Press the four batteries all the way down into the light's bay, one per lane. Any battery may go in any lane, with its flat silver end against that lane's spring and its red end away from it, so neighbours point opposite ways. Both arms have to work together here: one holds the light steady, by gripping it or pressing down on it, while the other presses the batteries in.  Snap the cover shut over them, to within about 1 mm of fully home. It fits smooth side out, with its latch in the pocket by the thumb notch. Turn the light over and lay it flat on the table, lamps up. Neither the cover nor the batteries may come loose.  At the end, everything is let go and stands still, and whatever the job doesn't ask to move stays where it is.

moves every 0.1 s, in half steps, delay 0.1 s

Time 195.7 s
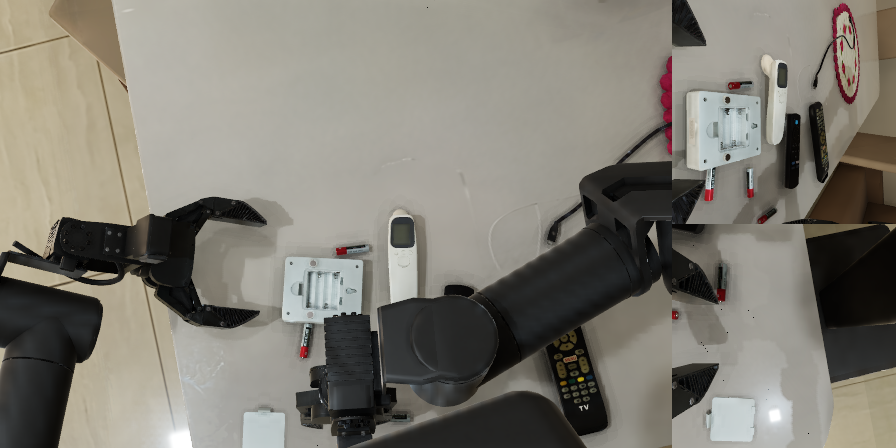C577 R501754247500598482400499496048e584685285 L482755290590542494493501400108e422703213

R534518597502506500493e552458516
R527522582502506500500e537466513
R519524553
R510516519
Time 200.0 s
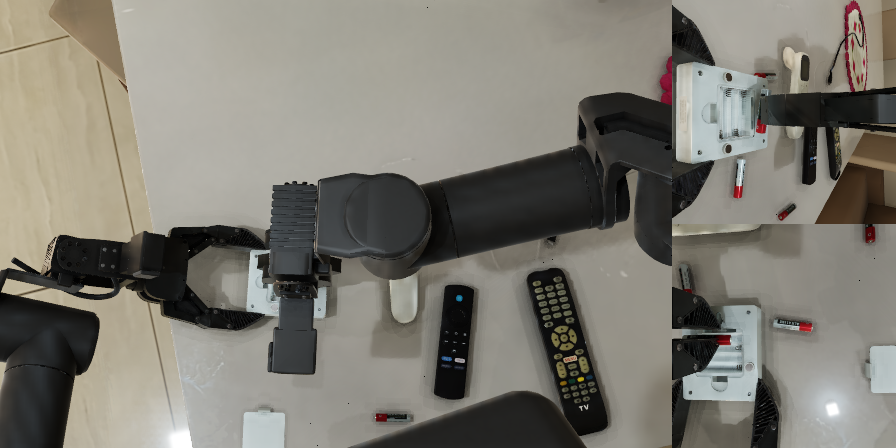C577 R487755288500600499400500506009e574675292 L479764288591542494494500400081e424704214

hold
hold
hold
hold
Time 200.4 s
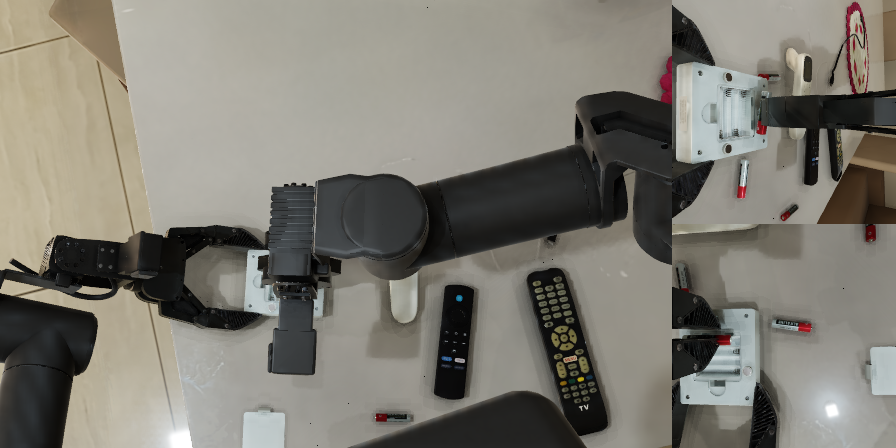C577 R487755288500600499400500505009e574674292 L478764288591542495494500400081e424704214

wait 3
R500508500
R498516498
R500518500
R502516498
R502512500
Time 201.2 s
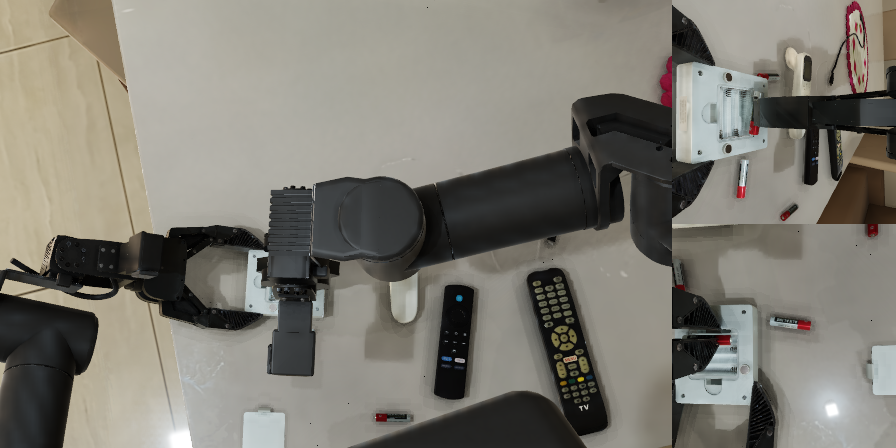C577 R487758288500600499400500505009e573675292 L478764288591542495494500400081e424704215

R502510498
R500508500
R500504500
hold
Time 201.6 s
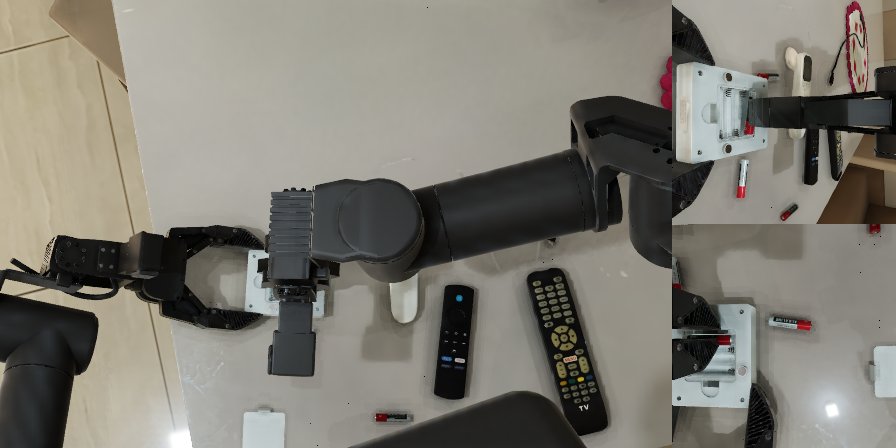C577 R487759288500600499400500505009e573675292 L478764288591542495494500400081e424704215

hold
R502502500500500498514
R502502500500500498508
R500500500500500500505
hold
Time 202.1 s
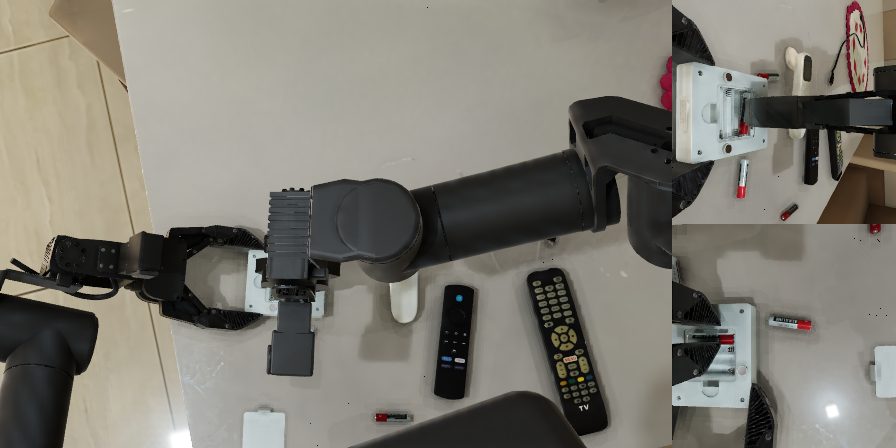C577 R487759288500600499400500505016e573675292 L478764288591542495494500400081e424704215

R502490500
R500480500
R500484502
R498492504
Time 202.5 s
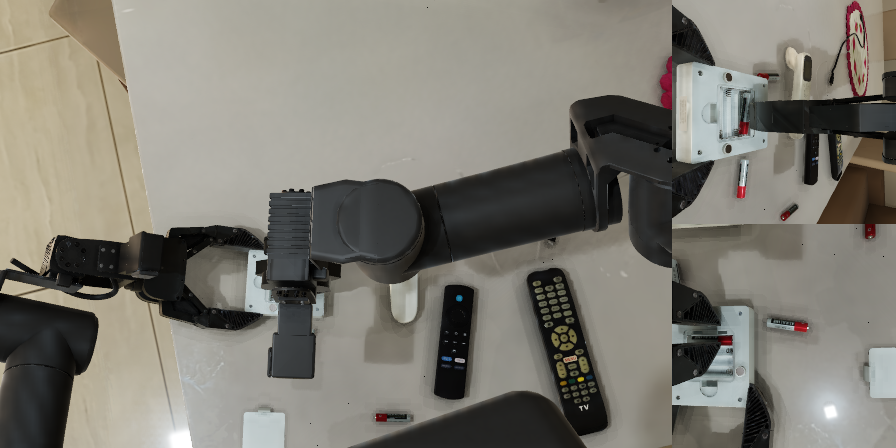C577 R487757287500600499400500505016e573675292 L478764288591542495494500400081e424704215

R500496504
R500496504
R500498504
R500498504
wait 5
R491500509500500500484
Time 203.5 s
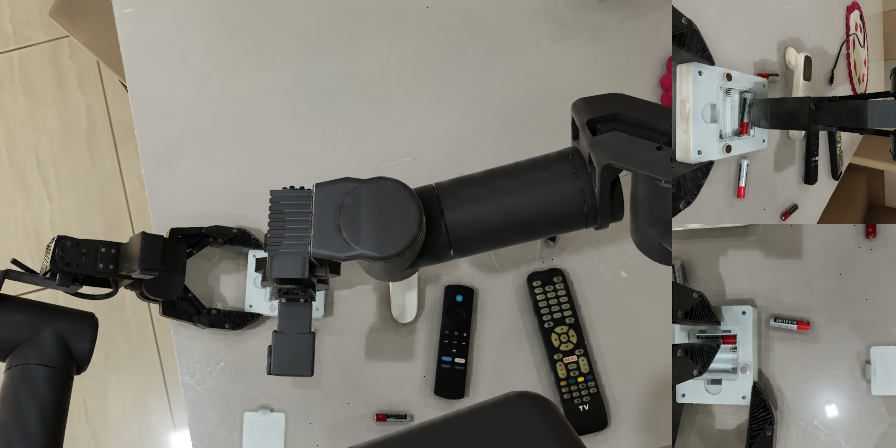C577 R487757287500600499400500505016e573675292 L478764288591542495494500400081e424704215

R481502518500500500484
R483506512502498500491
R492512501
R497514494
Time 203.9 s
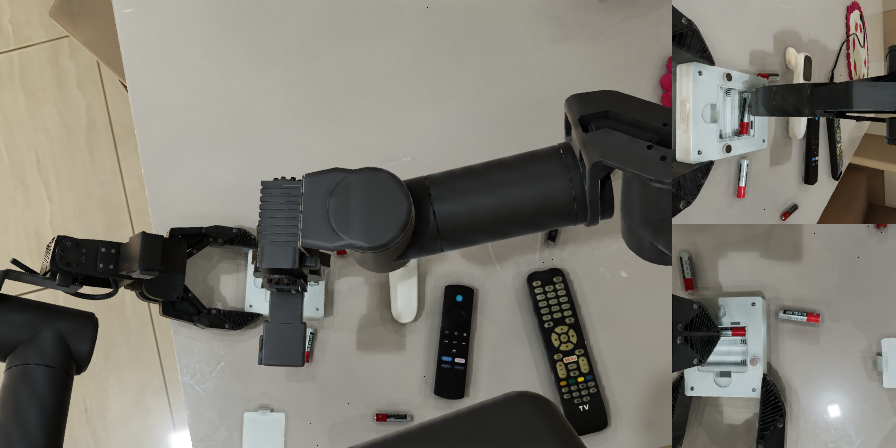C577 R485757290500600500400500505000e571674292 L478764288591542495494500400081e424704215

R499512492
R499512492
R501514490
R503516490
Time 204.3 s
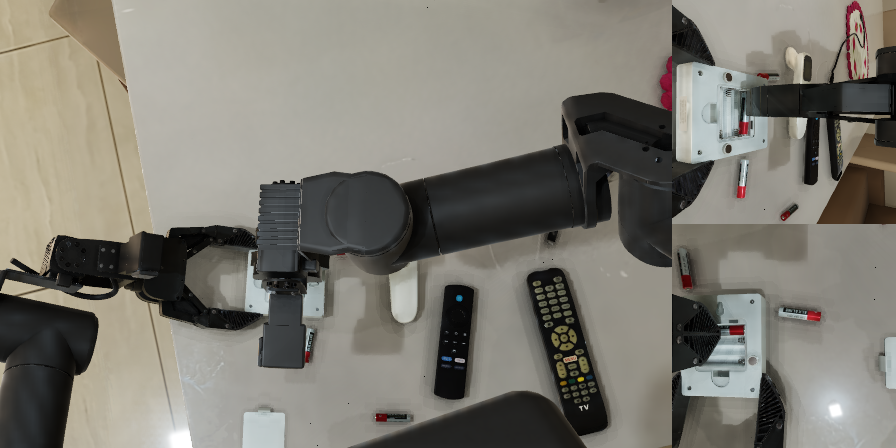C577 R485759290500600500400500505000e571675292 L478764288591542495494500400081e424704215

R505518490
R505516490
R503510492
R501494492
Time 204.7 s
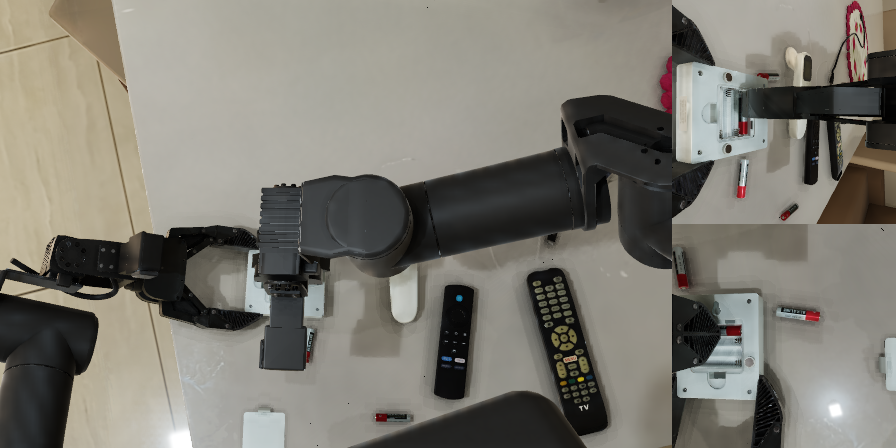C577 R485760290500600500400500505000e571675292 L478764288591542494494500400081e424704215

R501476494
R500464496
R496458502
R496474500
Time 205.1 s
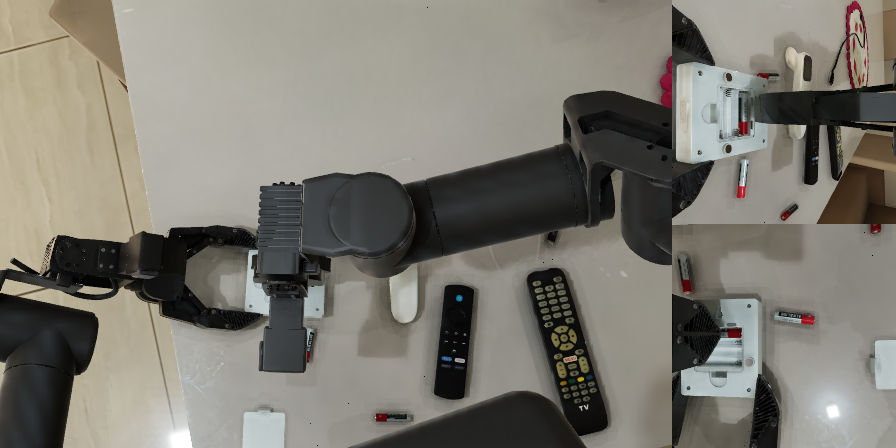C577 R485755289501600499400501505000e571674293 L478764288591542494494500400081e424704215

R496492502
hold
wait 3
R503488488498502500534
R506476475496506500534
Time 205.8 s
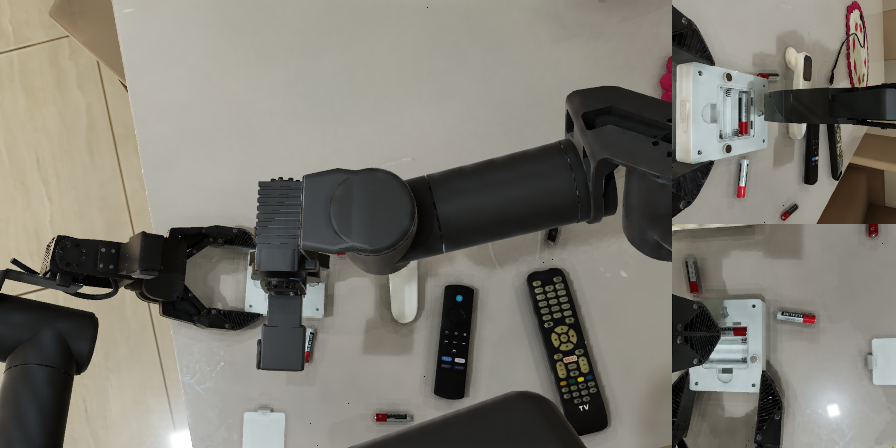C577 R485753289500600499400500505003e572673293 L478764288591542494494500400081e424704215

R512472447494510503528
R517476422490514503511
R521524412488514501500
R519568418490514501500e508538477
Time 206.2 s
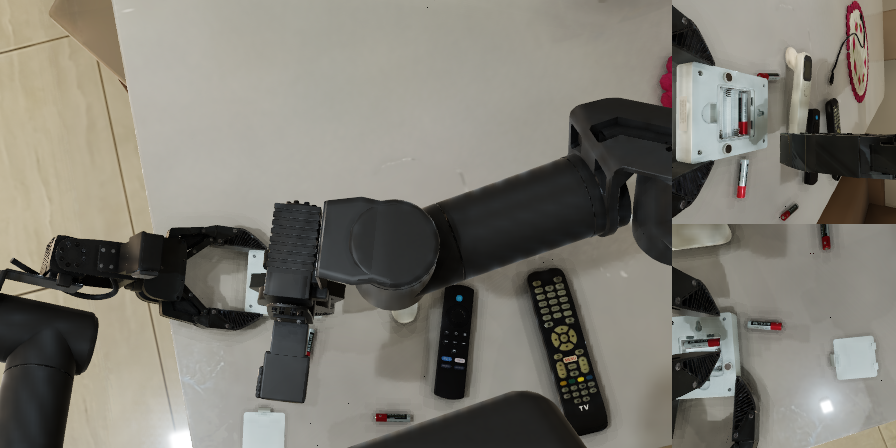C577 R487749278499600495401500514033e574675292 L478764288591542494494500400081e424704215

R519572440492510499500e504530482
R513550467
R503524490
R501510494
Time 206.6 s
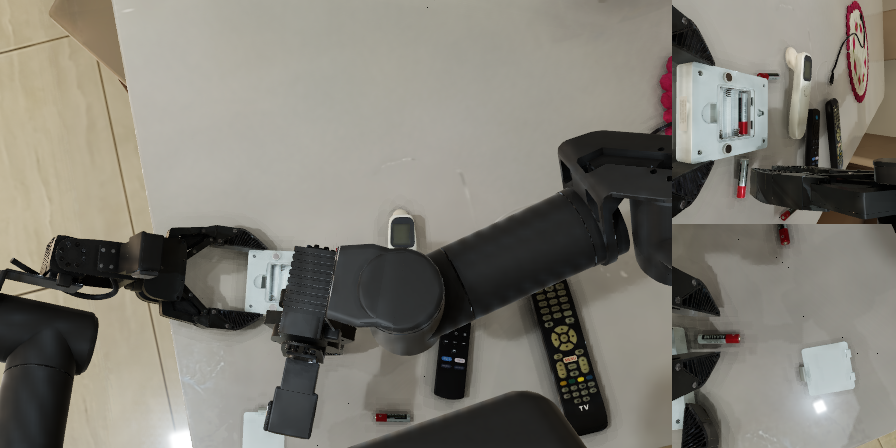C577 R490760269499600491402500520034e575681289 L478764288591542494494500400081e424704215

hold
hold
R498512498500500502494
R498524498500498502494
R502530496500498500495
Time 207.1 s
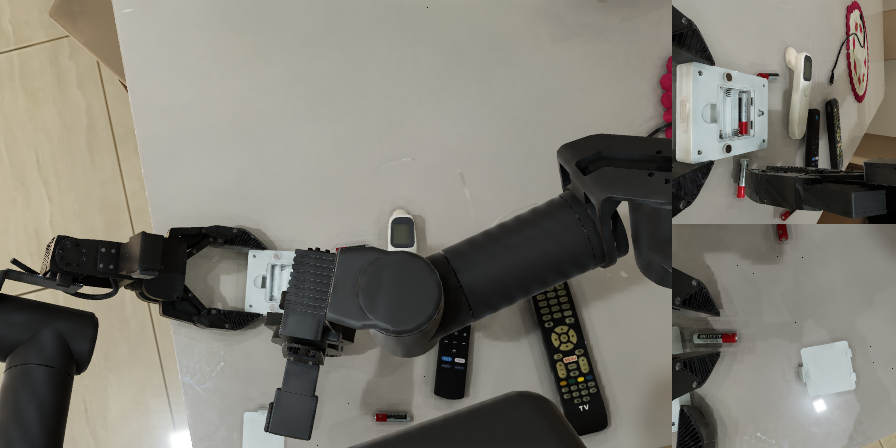C577 R490762269498600491402499520032e575682288 L478764288591542494494500400081e424704215

R502530498
R500518496
R500508498
hold
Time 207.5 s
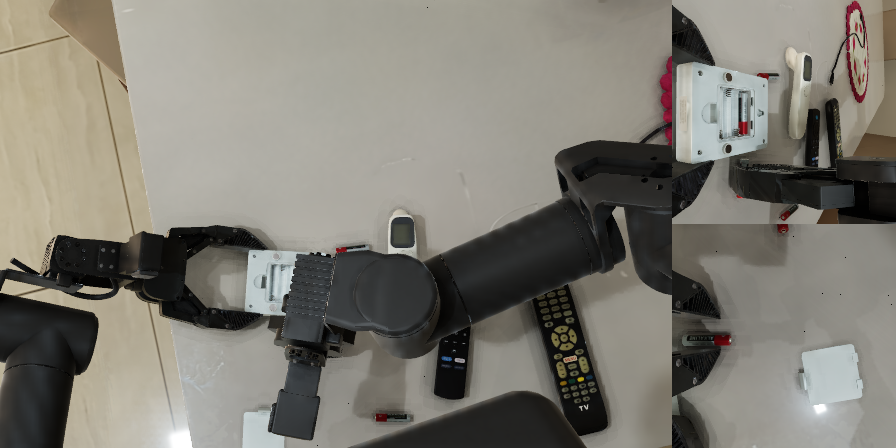C577 R490766269498600491402500519029e575683287 L478764288591542494494500400081e424704215

hold
hold
R500500498500498500472
R500500498500498500472
R500502500500500500481
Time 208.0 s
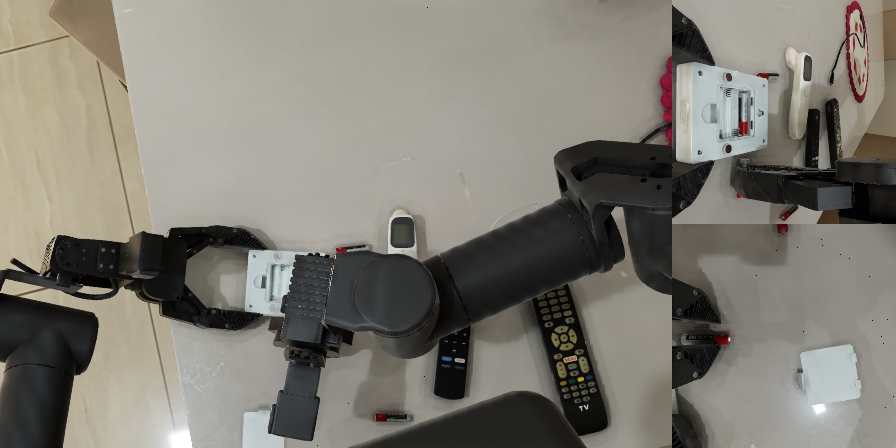C577 R490766268498600491402500518015e575683287 L478764288591542494494500400081e424704215

R502502500500500500492
R502502500500500500492
R500502500500500500492
R500486500
R502470500
R495448512502498500492
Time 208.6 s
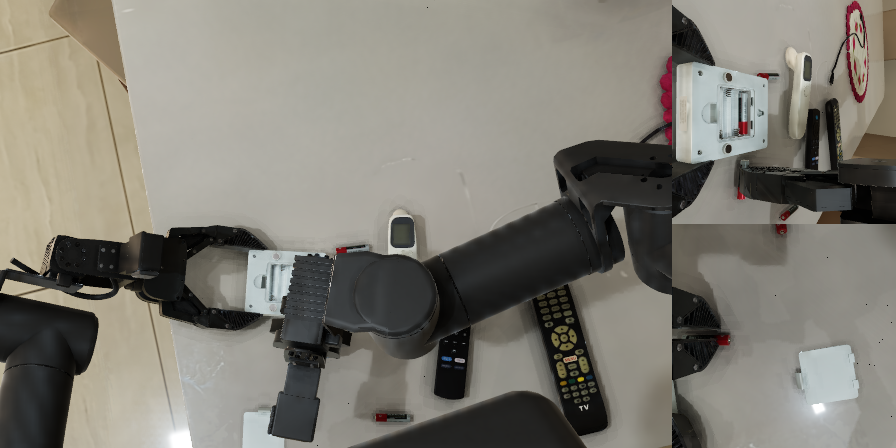C577 R490765268498600491402500518009e575682288 L478764288591542494494500400081e424704215

R486434527506496499492
R471444561514490501492
R459460584520484502492
R465476589522486498492
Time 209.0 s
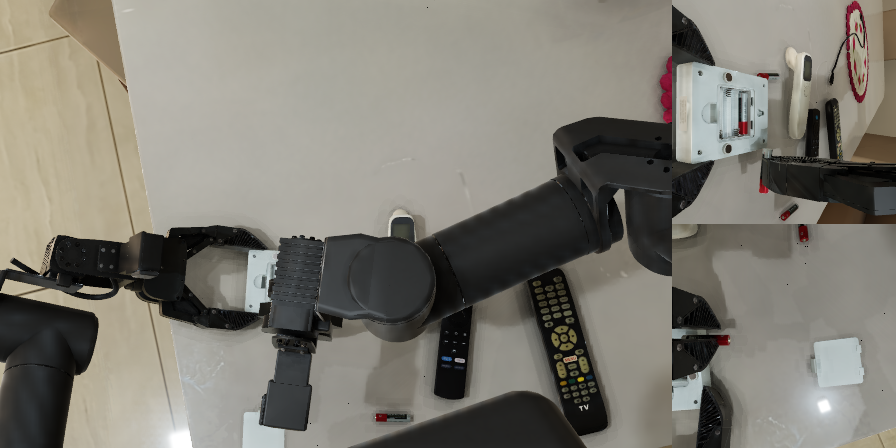C577 R487755275499600497401499513009e572677291 L478764288591542494494500400081e424704215

R473482581522488496492
R486504545512492497492
R496524518
R500520504
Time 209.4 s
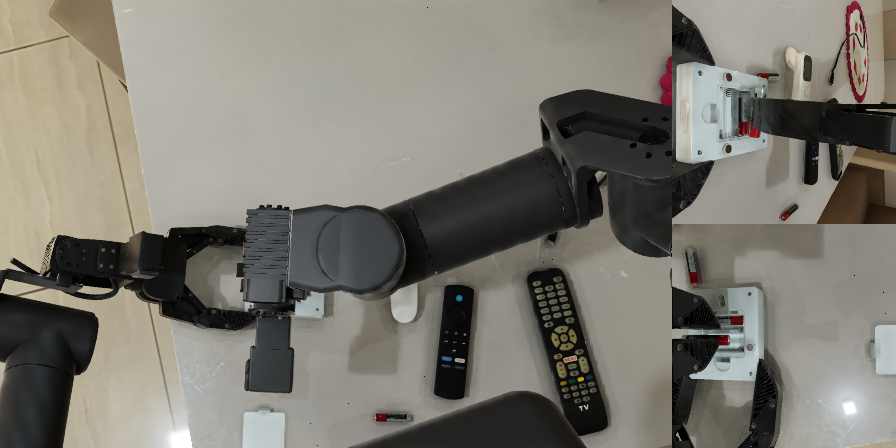C577 R482754288500600508400499506009e567672293 L478764288591542494494500400081e424704215

R502508498
hold
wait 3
R498504498
R498508496502498500492
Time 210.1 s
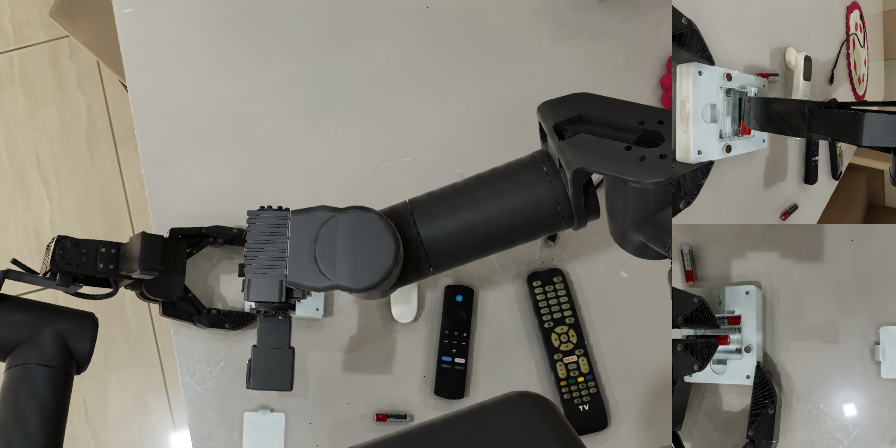C577 R482756288500600508400500505009e567673293 L478764288591542494494500400081e424704215

R500512496
R500514498
R500512500
R502510500
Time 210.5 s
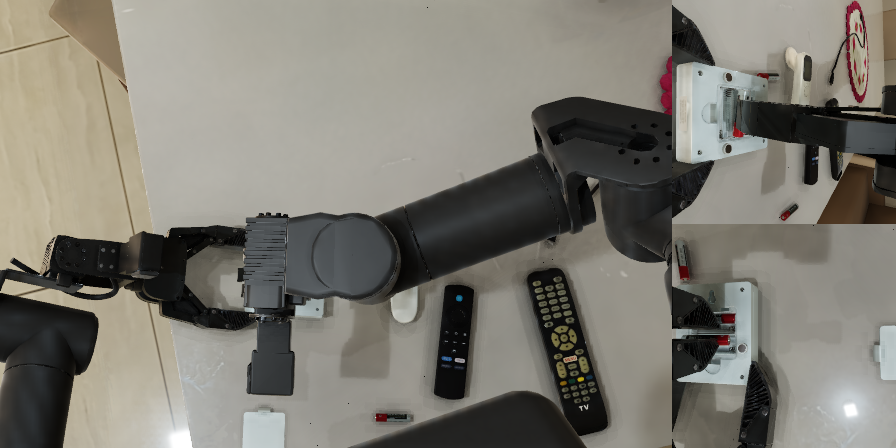C577 R482758288500600509400500504009e566673293 L478764288591542494494500400081e424704215

R502506500
hold
hold
hold
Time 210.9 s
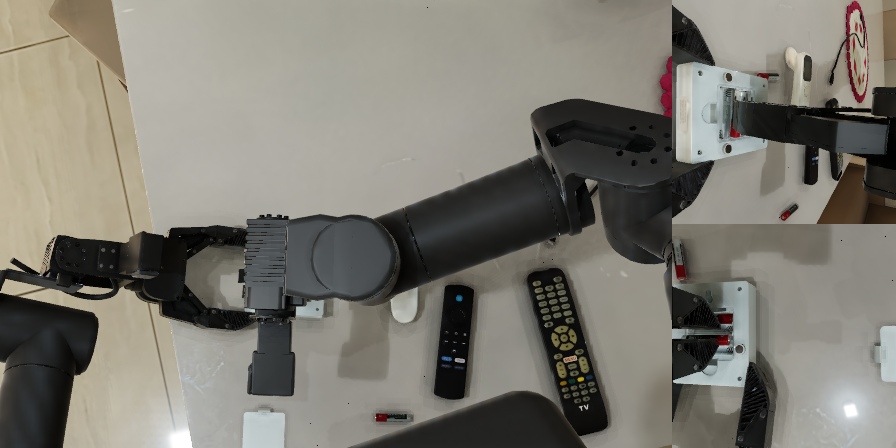C577 R482759288500600509400500504009e566674292 L478764288591542494494500400081e424704215

R500500500500500500514
R500500500500500500508
R500498500500500500505
hold
R500488500
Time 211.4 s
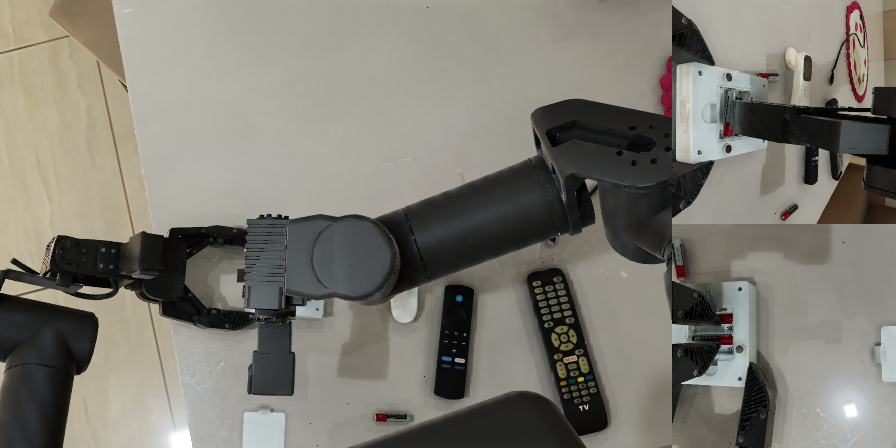C577 R482759288500600509400500504016e566674292 L478764288591542494494500400081e424704215

R500478500
R498482502
R498492504
hold
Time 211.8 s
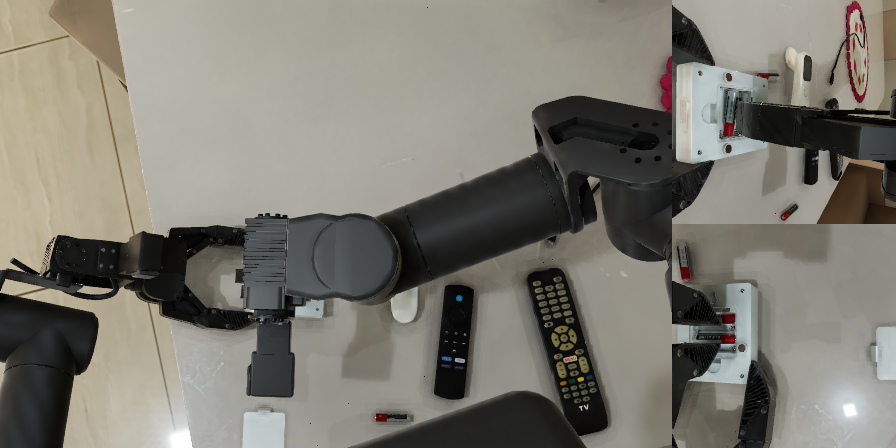C577 R482757287500600509400500504016e566673293 L478764288591542494494500400081e424704215

hold
R505498512500502500484
R510500521500502500484
R512500527502500500491
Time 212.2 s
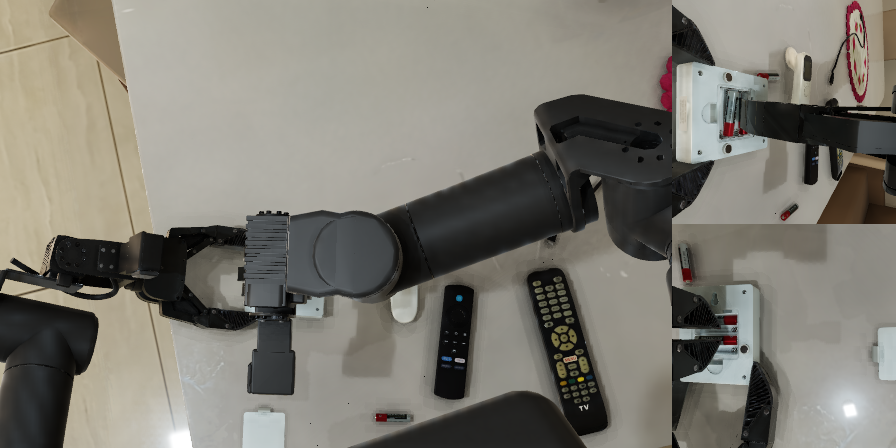C577 R482756288500600508400500504005e567673293 L478764288591542494494500400081e424704215

R512500527
R507506515
R502512504
R500512496
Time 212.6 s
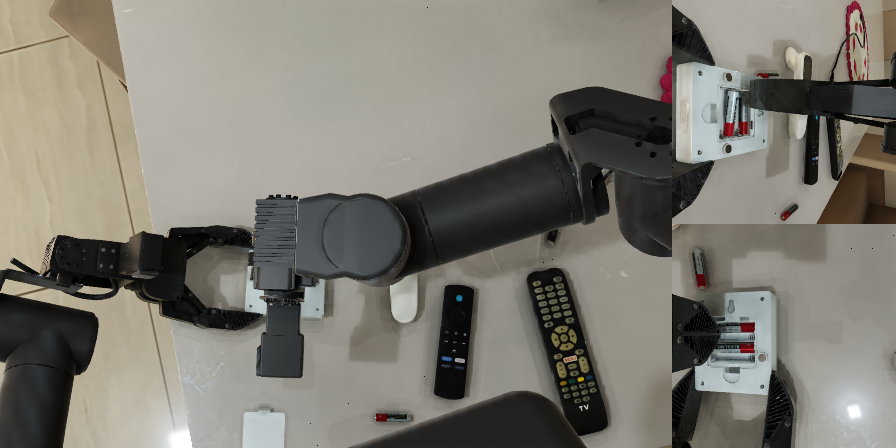C577 R484757292500600509400500505000e569672294 L478764288591542494494500400081e424704215

R501512494
R499512494
R501514494
R503514494
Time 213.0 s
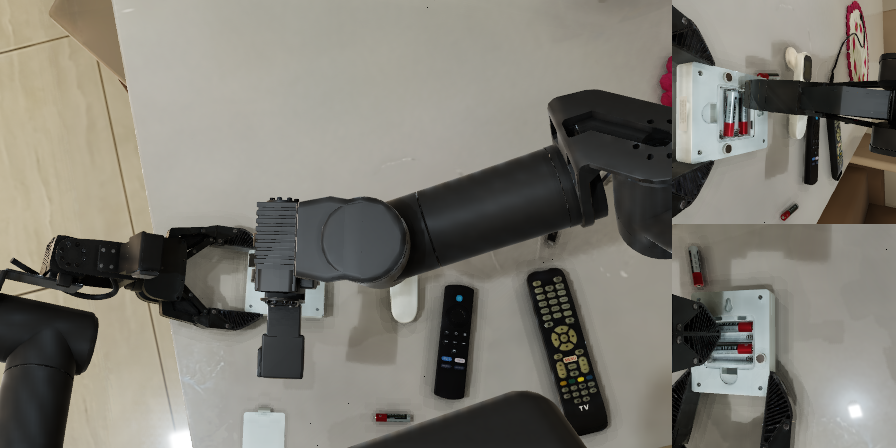C577 R484758292500600510400499505000e569673293 L478764288591542494494500400081e424704215

R505516494
R505514494e505516494
R507512493e505514494
R503494492
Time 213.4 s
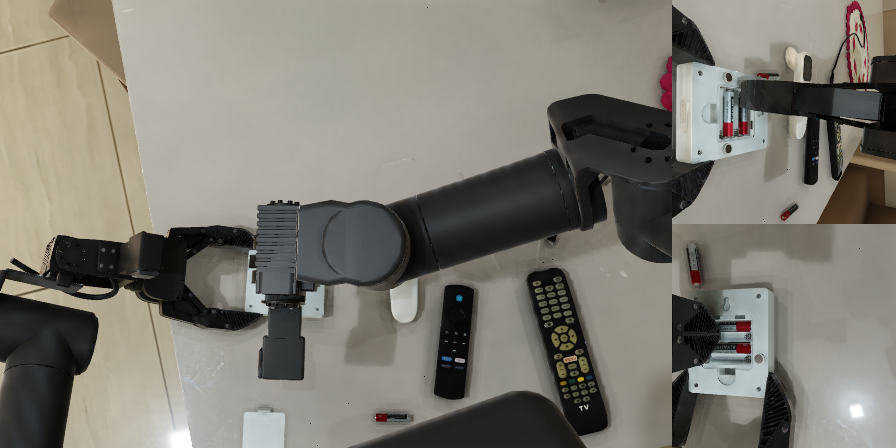C577 R484759292500599510400499504000e569674293 L478764288591542494494500400081e424704215

R503476494
R500462498
R494456504
R496474502
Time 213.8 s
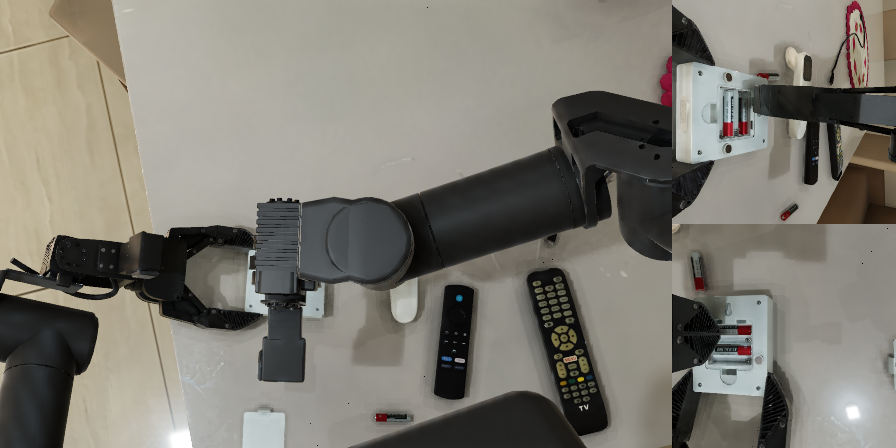C577 R485755291501600509400500504000e570673293 L478764288591542494494500400081e424704215

R498490502
hold
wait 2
R504502502498512502534
R508504503496522504534
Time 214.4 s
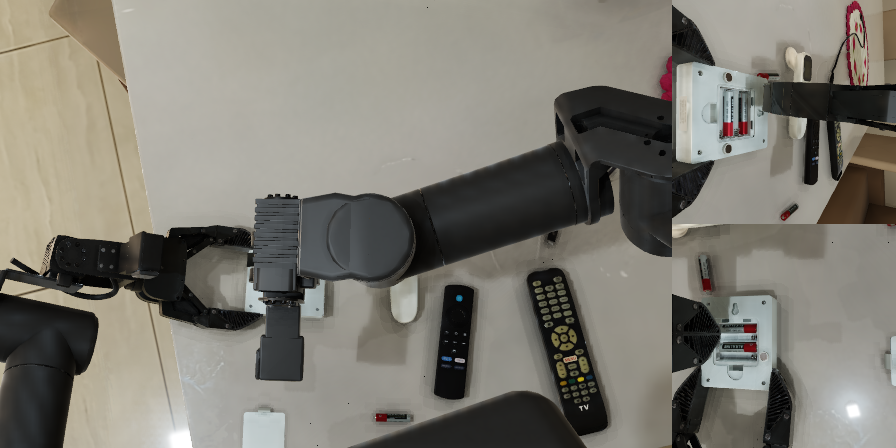C577 R484752292500600509400499506003e570672293 L478764288591542494494500400081e424704215

R521510506491544507528
R529512510487562509511
R537514509485574511500
R537516507485580511500
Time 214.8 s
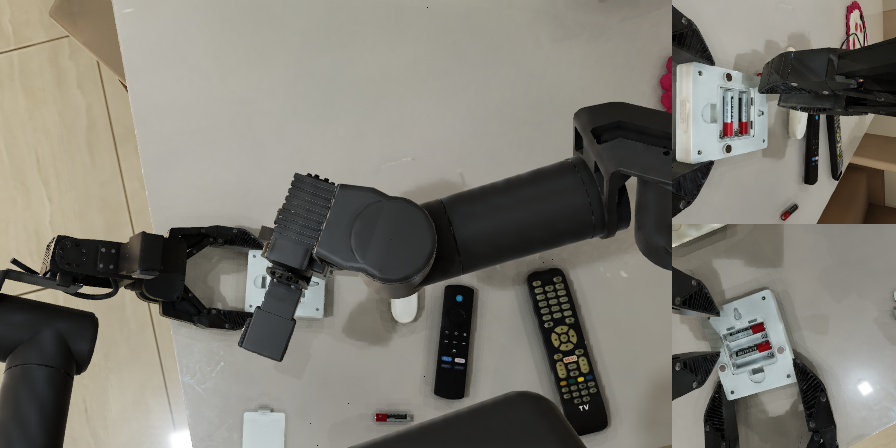C577 R489754294497600504409495542033e576677291 L478764288591542494494500400081e424704215

R537516507483582512500
R535516507483582513500
R533516509485576513500
R531516505487568511500
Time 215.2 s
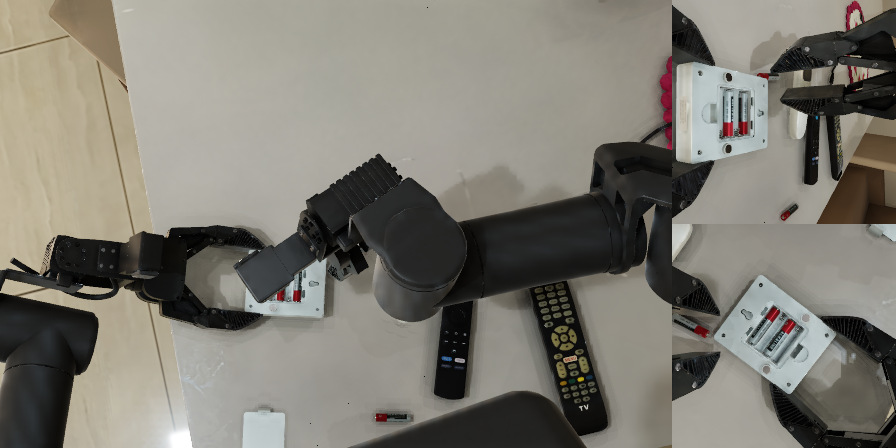C577 R497756297488599498449496586034e581687284 L478764288591542494494500400081e424704215

R518518502491546507500
R508522499494526504500
R502514498496510502500
R500506496
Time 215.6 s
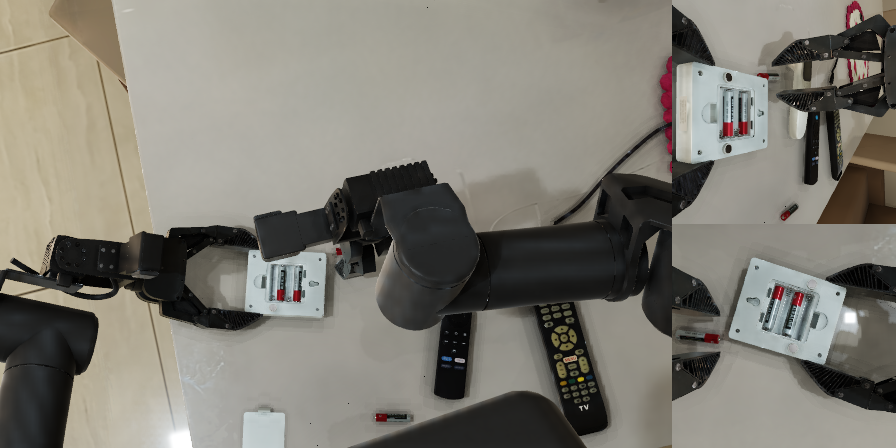C577 R500760298483598496476499597034e583693278 L478764288591542494494500400081e424704215

hold
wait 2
R500488500502494500500
R500476500502488500500
R502470504508464501500
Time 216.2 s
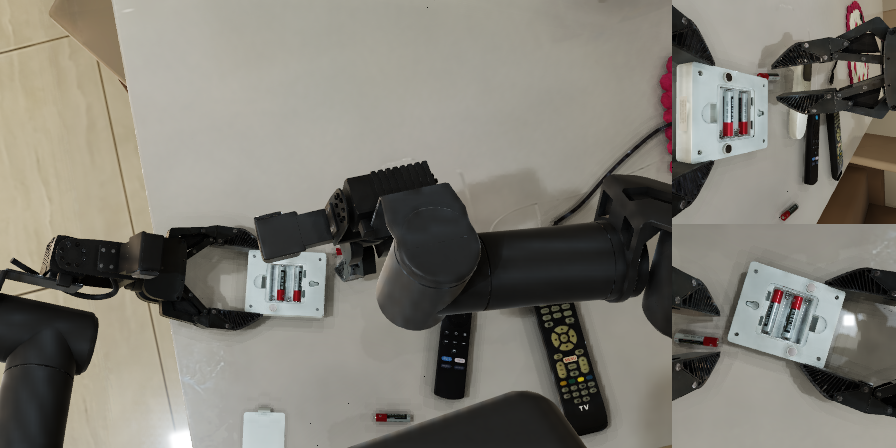C577 R500759298482598495474500597034e584692278 L478764288591542494494500400081e424704215

R504470504512442503500
R510472503514428501500
R510472505514422501500
R511476507516422501500
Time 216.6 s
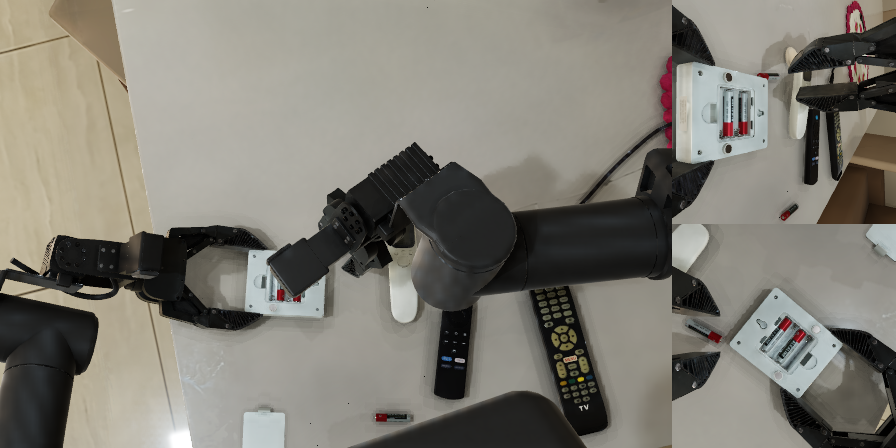C577 R500753297482598495435492576034e592685282 L478764288591542494494500400081e424704215

R511480511516422503500
R509486509516422503500
R511488513516424501500
R509494509516422501500
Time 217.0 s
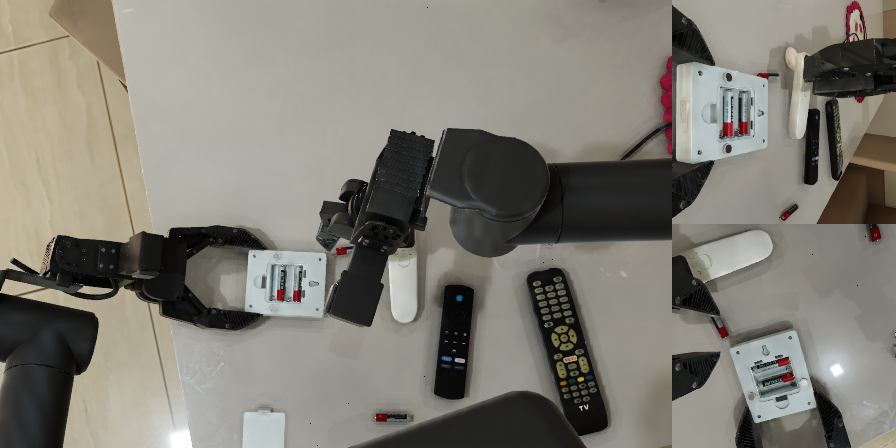C577 R501749297483598495404485525034e598675287 L478764288591542494494500400081e424704215

R507496511516422501500e488470521
R509500511516422501500e476474520
R503502508514422503500
R505508508514422503500
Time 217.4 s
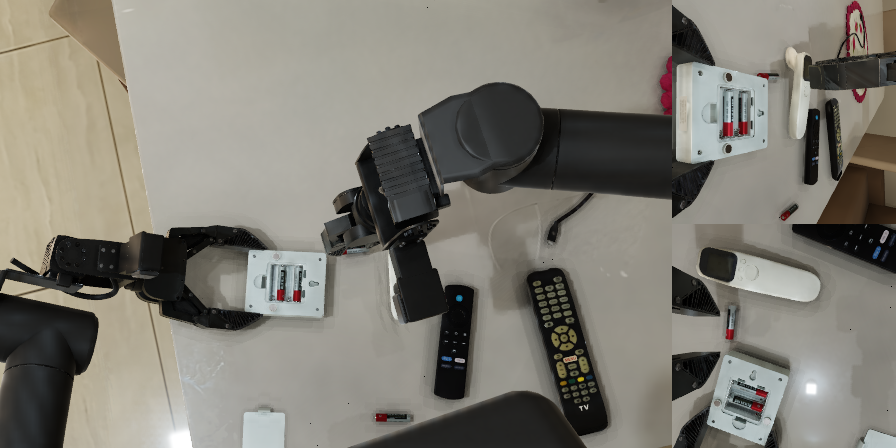C577 R502749298484599497408483466034e595669291 L478764288591542494494500400081e424704215

R505510508514422501500
R504514506514422501500
R503516506516422501500
R502522504516422501500
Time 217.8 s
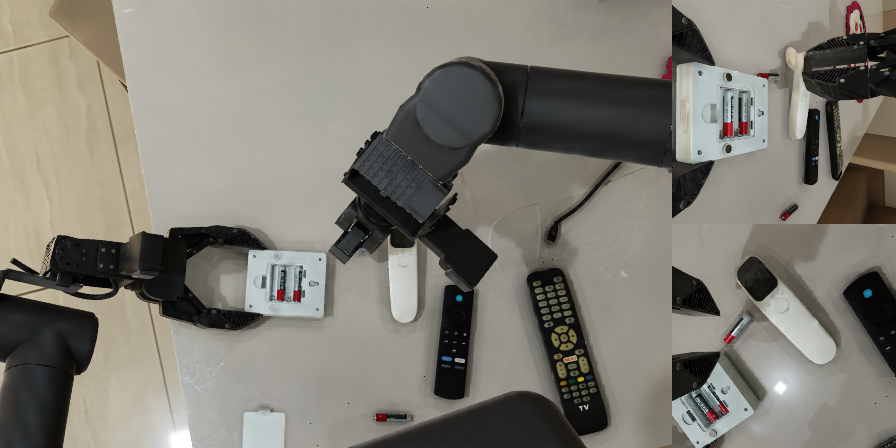C577 R503752299484599497443488419034e586664295 L478764288591542494494500400081e424704215

R498522500514420503500
R500522496512426503500
R502522496512432501500
R503524494508454499500e491468511
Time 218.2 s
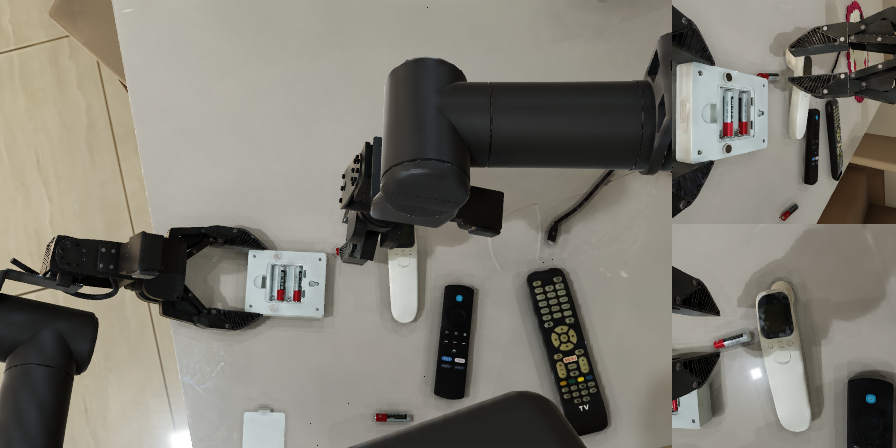C577 R503757300483598499494498400034e581662297 L478764288591542494494500400081e424704215

R503522494504476500500e493476507
R506512501502490498500
R504504498
hold
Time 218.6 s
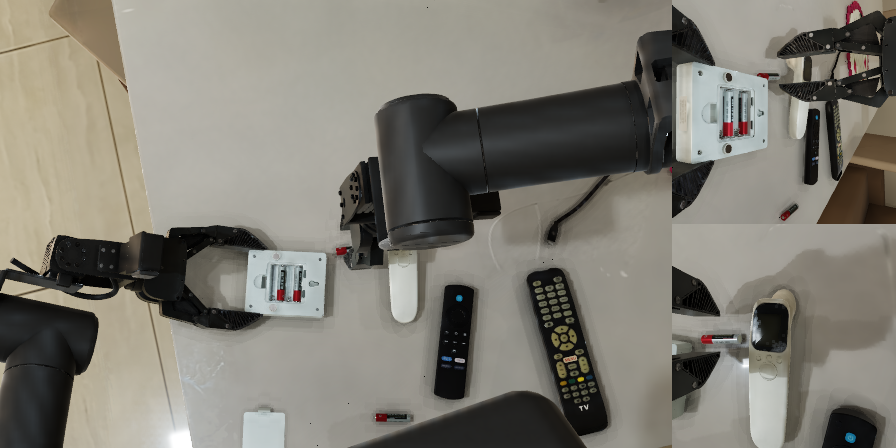C577 R504760299483599498510500401034e580659298 L478764288591542494494500400081e424704215

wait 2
R502512500500500500494
R502524500500498500494
R504532498500498500495
R504532496
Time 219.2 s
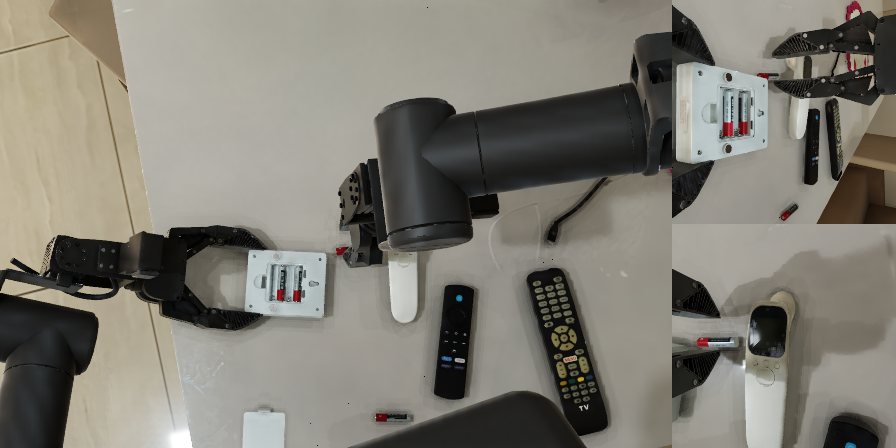C577 R504763300483599499511501401030e579659298 L478764288591542494494500400081e424704215

R504520496
R502508496
hold
hold
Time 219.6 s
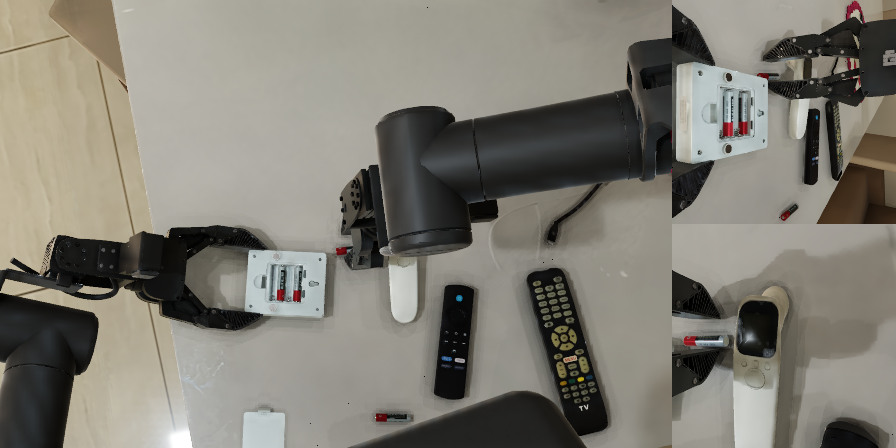C577 R504766299483599499511501401029e579661297 L478764288591542494494500400081e424704215

R500502500498500500472
R500502500498500500472
R500502504502500500481
R504500500500500498492
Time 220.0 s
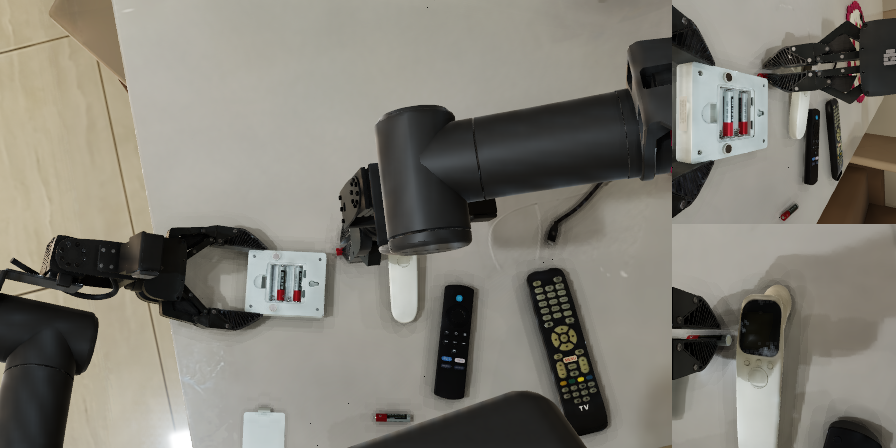C577 R504766299483598498512500401009e579661297 L478764288591542494494500400081e424704215

R504498500500500498492
R504498500500500500492
R502482500
R502464500
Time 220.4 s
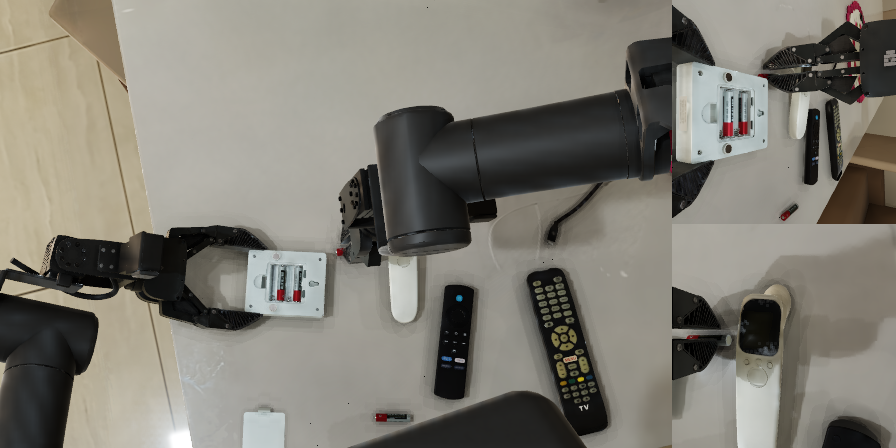C577 R504765299483599498512500401009e579661297 L478764288591542494494500400081e424704215

R486446499500526498492
R471436494498550496492
R452456484492568497492
R448480482492580497492e473524494
